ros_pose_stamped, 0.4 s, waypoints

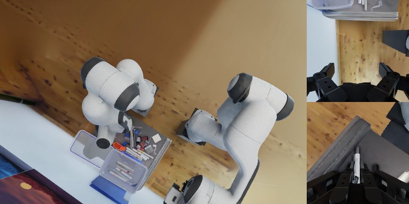R 207 -304 26, -35 -24 -91, -55 83 -1, 9. L 340 224 318, 4 1 -100, -100 4 -4, 85. Camera 139 -35 1259, -14 -8 -99, -49 87 0
right_pose: {position: {x: 0.2065, y: -0.3036, z: 0.0258}, orientation: {x: 0.281, y: -0.935, z: 0.068, w: 0.207}}
right_gripper: {position: 0.0094}
left_pose: {position: {x: 0.3396, y: 0.2243, z: 0.3177}, orientation: {x: -0.693, y: 0.721, z: -0.013, w: 0.018}}
left_gripper: {position: 0.0849}

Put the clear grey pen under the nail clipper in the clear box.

right_pose: {position: {x: 0.2190, y: -0.2914, z: 0.0737}, orientation: {x: 0.307, y: -0.927, z: 0.068, w: 0.207}}
right_gripper: {position: 0.0003}
